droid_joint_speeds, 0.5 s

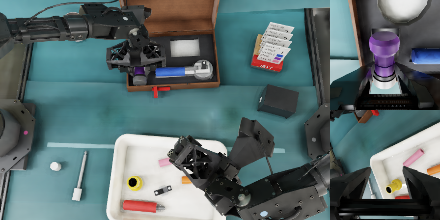R joints 26 7 11 -42 69 164, -63 -45 187, 52 37 -77, -39 -70 -60, 50. L joints 28 23 7 -4 61 -65, 187 84 43, -6 0 -100, 6 -100 0, 28. Camera -159 -11 792, 30 3 -95, 2 -100 -2

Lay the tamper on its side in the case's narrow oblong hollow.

[0.00, 0.00, 0.00, 0.00, 0.00, 0.00, 0.26, -0.01, 0.02, 0.00, 0.00, -0.02, -0.01, 1.00]
